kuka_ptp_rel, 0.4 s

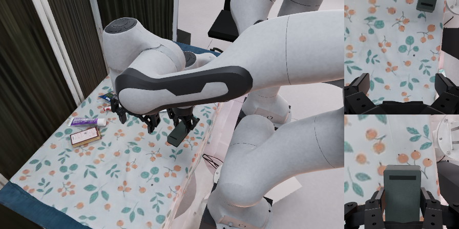R joints 41 -5 10 -155 1 150 106, 254 64 111, 0 -1 -100, -98 19 0, 41. L joints 1 -41 -1 -154 0 114 45, 329 249 297, 0 1 -100, -100 -1 0, 85. Camera 39 636 898, 27 -59 -76, -91 -41 0

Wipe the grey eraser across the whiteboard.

R: PTP_REL {A1 -1.18, A2 -1.75, A3 -2.89, A4 -2.27, A5 -0.19, A6 0.84, A7 -15.20}
R: GRIP(1.9)
